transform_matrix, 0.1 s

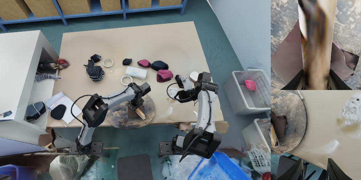R 261 -283 206, 29 41 -86, 34 -89 -31, 30. L 256 -26 58, -1 2 -100, 66 -75 -2, 28. Camera -107 -44 977, 48 2 -88, 0 -100 -2
right matrix: 0.893 0.343 0.290 0.261 0.208 -0.888 0.411 -0.283 0.399 -0.307 -0.864 0.206; gripper: 0.030
left matrix: 0.752 0.659 -0.006 0.256 0.659 -0.752 0.019 -0.026 0.008 -0.018 -1.000 0.058; gripper: 0.028

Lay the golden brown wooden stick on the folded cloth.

right matrix: 0.894 0.344 0.289 0.261 0.209 -0.888 0.410 -0.283 0.397 -0.306 -0.865 0.206
left matrix: 0.751 0.661 -0.006 0.256 0.661 -0.751 0.019 -0.026 0.008 -0.018 -1.000 0.058; gripper: 0.046
